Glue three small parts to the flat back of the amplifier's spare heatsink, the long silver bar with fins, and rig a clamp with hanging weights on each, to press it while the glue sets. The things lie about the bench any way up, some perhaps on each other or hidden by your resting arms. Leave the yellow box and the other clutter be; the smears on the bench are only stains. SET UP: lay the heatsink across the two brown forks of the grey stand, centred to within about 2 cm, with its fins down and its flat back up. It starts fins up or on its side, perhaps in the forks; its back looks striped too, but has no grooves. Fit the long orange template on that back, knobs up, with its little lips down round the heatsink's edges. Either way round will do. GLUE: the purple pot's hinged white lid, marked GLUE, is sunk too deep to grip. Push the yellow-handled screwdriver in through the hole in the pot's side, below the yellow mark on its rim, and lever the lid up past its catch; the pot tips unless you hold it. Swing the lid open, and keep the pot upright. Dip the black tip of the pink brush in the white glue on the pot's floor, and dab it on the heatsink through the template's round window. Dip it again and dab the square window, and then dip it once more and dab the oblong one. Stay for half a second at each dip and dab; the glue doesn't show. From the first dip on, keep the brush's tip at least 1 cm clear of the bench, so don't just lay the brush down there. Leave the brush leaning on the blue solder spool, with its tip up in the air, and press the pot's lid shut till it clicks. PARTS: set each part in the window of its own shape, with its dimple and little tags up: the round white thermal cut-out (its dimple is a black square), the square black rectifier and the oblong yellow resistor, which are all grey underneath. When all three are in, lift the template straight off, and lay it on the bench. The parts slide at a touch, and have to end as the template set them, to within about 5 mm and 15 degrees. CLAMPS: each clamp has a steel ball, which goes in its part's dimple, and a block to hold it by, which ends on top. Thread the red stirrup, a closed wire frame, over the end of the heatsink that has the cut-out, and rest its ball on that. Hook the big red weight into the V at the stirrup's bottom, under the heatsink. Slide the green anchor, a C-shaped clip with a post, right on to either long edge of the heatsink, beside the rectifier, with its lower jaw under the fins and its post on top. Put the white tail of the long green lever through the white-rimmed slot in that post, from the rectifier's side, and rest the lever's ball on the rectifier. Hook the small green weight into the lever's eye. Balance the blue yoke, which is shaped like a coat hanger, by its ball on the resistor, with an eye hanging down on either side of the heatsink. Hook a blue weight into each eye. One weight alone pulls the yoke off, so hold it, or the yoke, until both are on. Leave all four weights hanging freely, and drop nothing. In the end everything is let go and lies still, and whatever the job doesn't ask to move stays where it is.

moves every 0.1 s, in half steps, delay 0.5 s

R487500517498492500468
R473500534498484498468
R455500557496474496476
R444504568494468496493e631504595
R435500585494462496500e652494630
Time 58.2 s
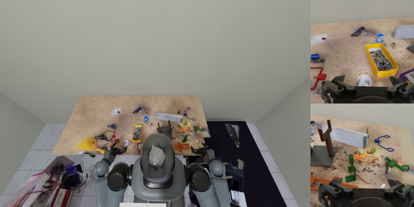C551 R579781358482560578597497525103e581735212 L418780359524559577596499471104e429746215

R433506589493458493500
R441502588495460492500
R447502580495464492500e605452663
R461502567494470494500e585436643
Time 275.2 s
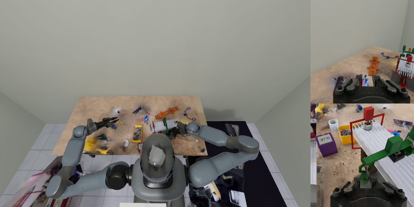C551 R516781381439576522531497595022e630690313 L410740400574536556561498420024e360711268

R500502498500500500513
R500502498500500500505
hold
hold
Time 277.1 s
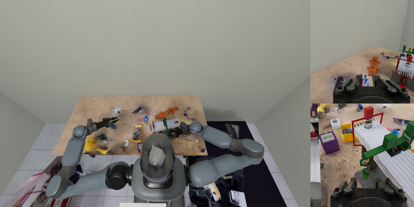C551 R524776378440578520531499595035e632689307 L410740400574536556561498420024e360711268

R569546487475498484500
R560538501481502488524
R557534515485508489524
R552530530491516491518
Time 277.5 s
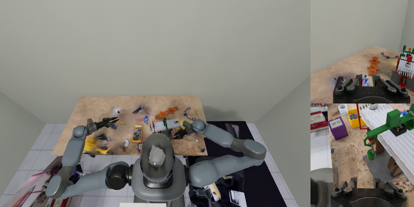C551 R536783370448586500525515596035e632687307 L410740400574536556561498420024e360711268

R545524540496518494505
R545518562504526496500
R542514580508534499500
R546510604514544499500
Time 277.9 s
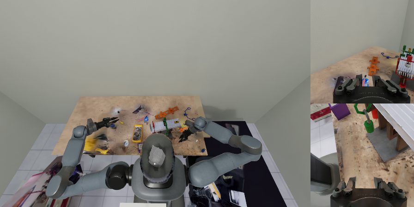C551 R549792369456589488528526592054e630687312 L410740400574536556561498420024e360711268

R549510620520550500500
R548508626522552500500
R546508624520550500500
R546508624520550500500
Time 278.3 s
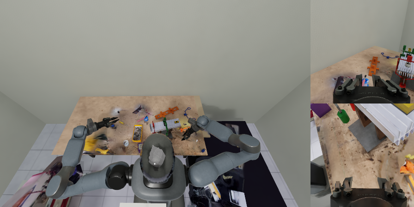C551 R557796380457590497545524586059e630688313 L410740400574536556561498420024e360711268

R546508626522550502500
R546508624522550502500
R546508624520550500500
R536508603516542499500
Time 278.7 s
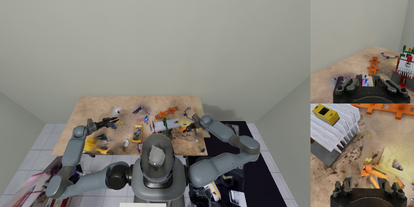C551 R566798405462589526573513567059e630692313 L410740400574536556561498420024e360711268

R531506587514534501500
R525504562512526501500
R518502548508520501500
R508502525504510500500
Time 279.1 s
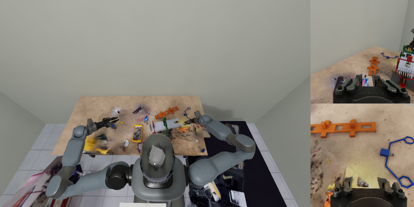C551 R575799431475582551593505537059e628696318 L410740400574536556561498420024e360711268

R501498512
hold
hold
hold
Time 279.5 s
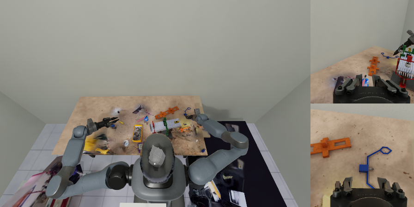C551 R581800445486578561598503518059e625700323 L410740400574536556561498420024e360711268

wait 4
R497518514
R494532526
R494528520
R501524516
R501524518
R495526516
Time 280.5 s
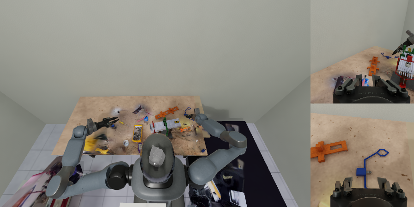C551 R581801448487577563599503517059e623702325 L410740400574536556561498420024e360711268

R499518510
R502514506
R500512506
R498512506
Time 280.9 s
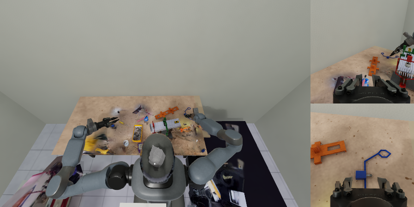C551 R579806452487577563599503517059e620704330 L410740400574536556561498420024e360711268

R498512506
R500512506
R500510504
R500508502
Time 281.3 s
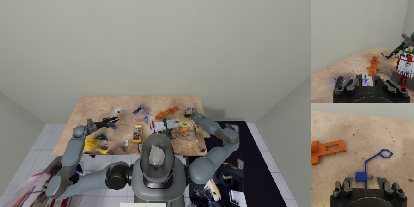C551 R579809454487577563599503517059e618706332 L410740400574536556561498420024e360711268

R500508502
R498506500500498500460
R500504500500498500460
R500502498500500500460
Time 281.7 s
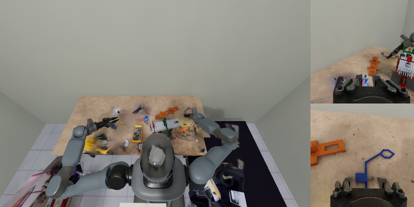C551 R579810456487577562599503517059e616707334 L410740400574536556561498420024e360711268

R500502498500500500460
R498502498500500500460
R498502498498500500460
hold
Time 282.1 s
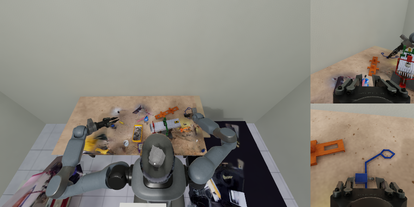C551 R578811456487577563598503517045e616707334 L410740400574536556561498420024e360711268

hold
hold
hold
R500488498 L524500500504498494516
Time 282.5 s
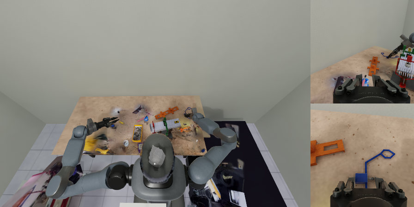C551 R579811456487577563599502517045e616707334 L410740400574536556561498420024e360711268

R500474498500500502490 L546500500509498489516
R498454498500498506490 L573504496513500483511
R498442498497496508490 L584500499516498481500
R494426494495494516490 L601502496518498477500
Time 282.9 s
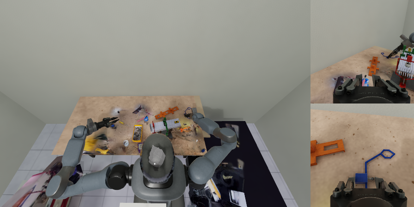C551 R578811456487577562599502517045e616707334 L410740400574536556561498420024e360711267

R491418487492492523490 L613498497520500476500
R493412483490490529490 L618500499518502479500
R491410481487490531490 L618496501515504483500
R489408481489492531490 L622492506513508487500
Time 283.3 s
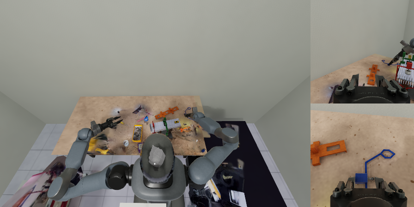C551 R578805454484579560598506519045e618704332 L422740401576523561563499422039e362715266

R482408478493494534490 L623490512511510493500e528578546
R468408469495496538490 L627484518508512499500e537586559
R459406465497498540490 L631480522506516502500
R445404460501498542490 L630478524506518506500
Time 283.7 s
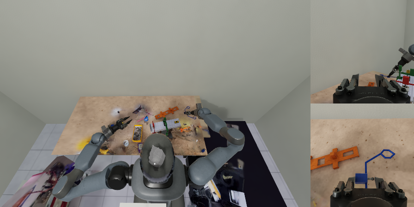C551 R574790448464579550593527525045e622699328 L444740401578504563563500422039e364723269

R437404455501500542490 L630480526503518508500
R436408453501500542490e522484456 L628482528503518508500
R432410450501500542490e517486459 L626482528503518508500e570556602
R436412451501500542490 L624484526503518508500e574546602
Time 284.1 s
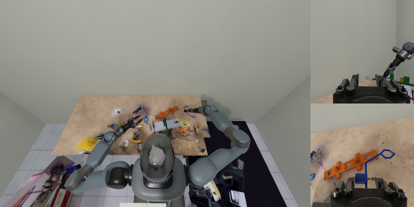C551 R568772442443569544582552525045e626695322 L470740404583500556556503417039e370737281

R436412451501500542490 L622484528503516508500
R445426458501500534490 L602490524501514508500
R453436464502498528490 L587492519501512508500
R472460478501498518490 L575496520502510506500
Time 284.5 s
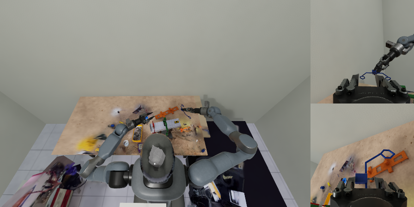C551 R555754433425548545562575524045e630694313 L496737409589504544544509411039e381748300

R485478491501500508490 L573494518500510506500
R496490498 L561498517500508506500
R500492500 L551496514502506504500e543502540
R504496502 L525502508e527504518
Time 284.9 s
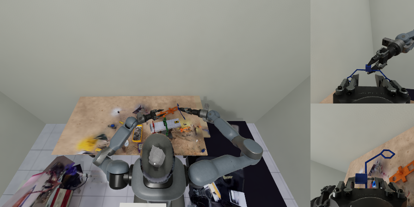C551 R544739424415527545541588524045e632693307 L518734414593509535534512407039e394753318

R502494502 L508502503
R502494502 L498502504
R502494502 L498502504
R502496502 L498502504
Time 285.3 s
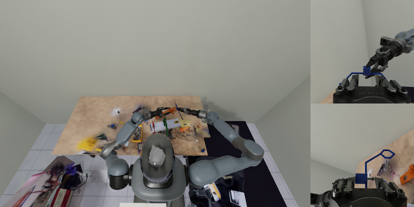C551 R542736423414524544537589524045e633693306 L531733416595512529528514405039e402753327

L498500502
hold
hold
L519502508500500502500
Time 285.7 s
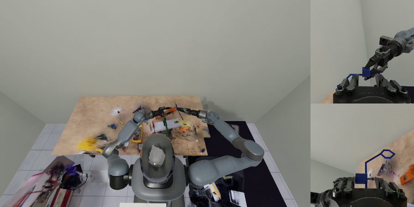C551 R542736423414524545538589524045e633693306 L532733416595512529527514405039e405754329

L537504511
L543504509498502502500
L531506509
L525504510
L524508506
L520506506
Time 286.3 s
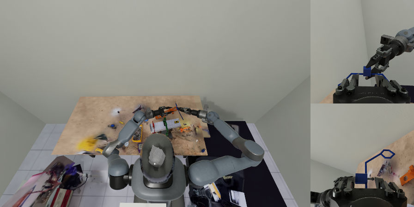C551 R542736423414524545538589525045e633693305 L535733418595512529527515405039e407753331

L516504505
L514504503
L514504501
L512502503
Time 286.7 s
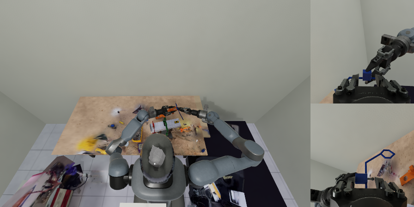C551 R542736423414524545538589525045e633693305 L541734419595513528527514405039e411753334

L512502503
L510502503
L508502499500500500461
L504502500500500500461
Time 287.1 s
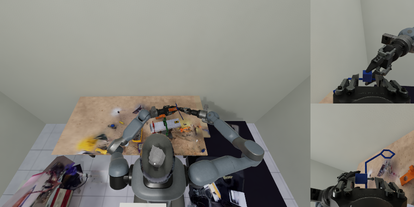C551 R542736423414524545538589525045e633693305 L543734420595514528527514405039e413753335

L502502498500500500472
L502502498500500500479
L502502498500500500479
L502502500500500500479
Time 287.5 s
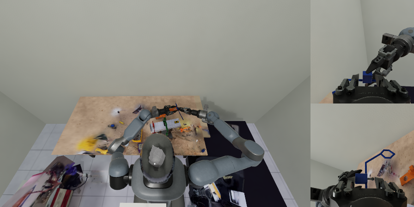C551 R542736423414524545538589525045e633693305 L544734421595514529527514405028e415753336

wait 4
R500500500500500500519
R500500500500500500519
R500500500500500500517
R500500500500500500506
hold
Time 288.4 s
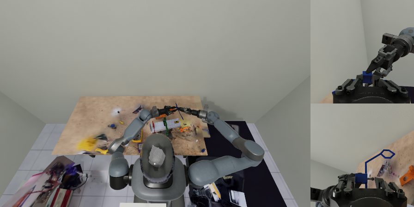C551 R542736423414524545538589525045e633693305 L545734421595513529527514405022e415753336

hold
hold
R517496491505494510500
R533490483508490523500
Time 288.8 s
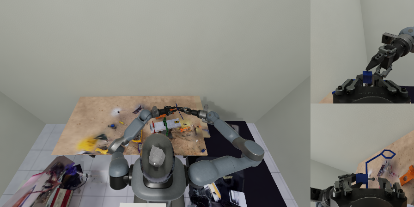C551 R542736423414524545538589525062e633693305 L545735421595514528527514405022e415753336

R550498482508492527500
R552500482510492525500
R556502474512492525500 L497502484495502508490
R563504469512494525500 L497504468491504513490
R578510450514498525500 L501500440486506519490
R590510433516502527500 L502504420482508525490
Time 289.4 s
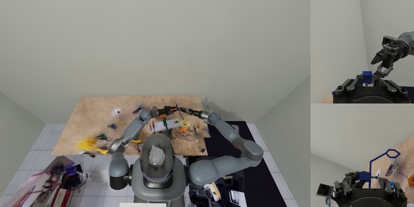C551 R547732419409509540523592532063e632695306 L545734420595513528527514405022e414753336

R585516439510506523500 L504506430486508523490
R568516451507508515500 L502508452491506517490e474460524
R547508466503506510500 L502518470491504513490e468456524
R538508473500506506500 L499520484495502512490
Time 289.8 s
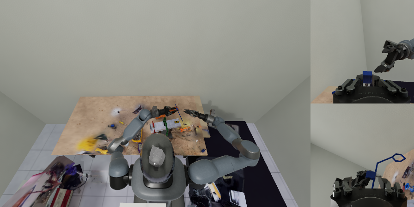C551 R558730411407486534503590543063e632698306 L544736415594524526525509403022e412751337

R532508476500506506500e505520466 L501518488495502510490
R530504476502506506500e504536454 L499518488495502510490e472450522
R528506478500506506500 L498520494497500510490
R530506478498506506500 L498524498499500508490
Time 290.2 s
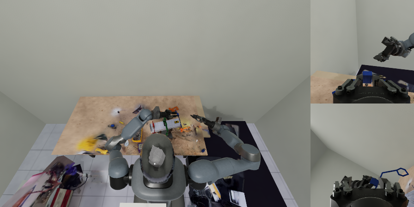C551 R572731401411472536492587549063e633701301 L544738405590539520520502402022e408745341

R530506476498504504500 L500526496498502506490
R530506478498506504500 L498526500498500506490e487466513
R532506478498508506500 L500526502497500508490e485458517
R530506474498506506500 L498526502497500508490
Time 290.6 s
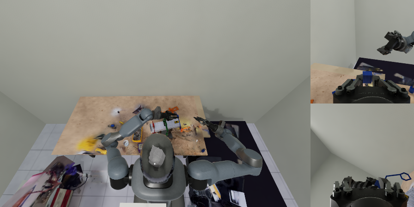C551 R578731396414468540491586550063e634705294 L544742404588545518520501402022e404737344

R536508471498508506500 L500526500
R542510471496510506500 L500530498e489474507
R545518469494512502500 L500530498500500502490e487468511
R545522469494514500500 L496528502
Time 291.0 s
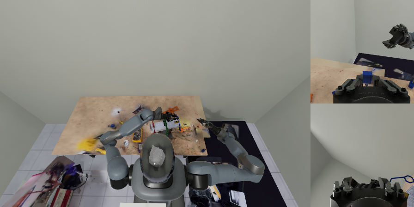C551 R584732392417466543490586549063e634709286 L544747403586549517520500402022e402733346

R529550486489516487500 L500514498
R516574503482520476500 L500508498e493470509
R503580512480520470500 Le491460513
R495582514480516470500e506454496
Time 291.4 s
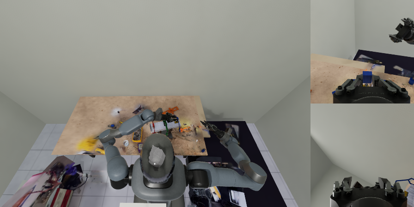C551 R592733387421464549490587548063e634711278 L544752403585551517520499402022e401729348

R491566511484512477500e502472496
R495546508489510483500 Le495472510
R496522504495504492500 Le495468510
R496510498 L498500504
